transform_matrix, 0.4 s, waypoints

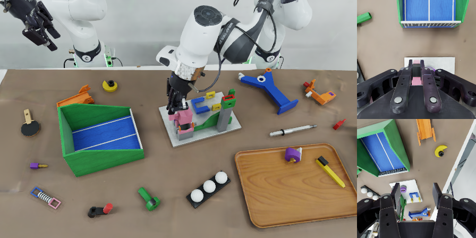R 348 -386 338, -1 36 -93, -100 -7 -2, 54. L 480 -39 173, 7 -25 -97, -96 -29 0, 15. Camera 1030 -45 896, -58 3 -82, 2 100 2
right matrix: 0.067 -0.998 -0.009 0.348 -0.932 -0.066 0.355 -0.386 -0.355 -0.016 -0.935 0.338; gripper: 0.054
left matrix: 0.281 -0.957 0.072 0.480 -0.924 -0.290 -0.251 -0.039 0.261 0.004 -0.965 0.173; gripper: 0.015

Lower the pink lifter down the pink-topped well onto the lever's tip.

right matrix: 0.065 -0.998 -0.019 0.350 -0.942 -0.068 0.330 -0.394 -0.330 -0.004 -0.944 0.341; gripper: 0.053
left matrix: 0.283 -0.956 0.074 0.483 -0.926 -0.293 -0.238 -0.039 0.249 -0.001 -0.969 0.170; gripper: 0.000
